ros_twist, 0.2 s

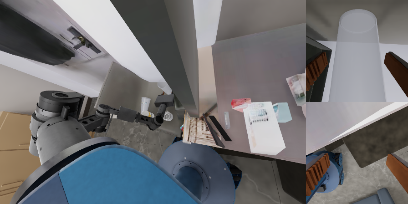R 489 -487 453, 12 0 -99, 0 -100 0, 68. L 485 417 59, 73 43 -54, -51 86 0, 67. Base. Head 42 79. Camera 321 38 790, 4 53 -85, 52 -74 -43

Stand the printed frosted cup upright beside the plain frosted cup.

right_twist: {linear: {x: 0.000, y: 0.000, z: 0.000}, angular: {x: 0.00, y: 0.00, z: 0.00}}
right_gripper: {position: 0.068}
left_twist: {linear: {x: -0.039, y: -0.023, z: 0.031}, angular: {x: 0.00, y: 0.00, z: 0.00}}
left_gripper: {position: 0.068}
cmd_vel: {linear: {x: 0.000, y: 0.000}, angular: {z: 0.00}}
head: {pan: 0.00, tilt: 0.00}
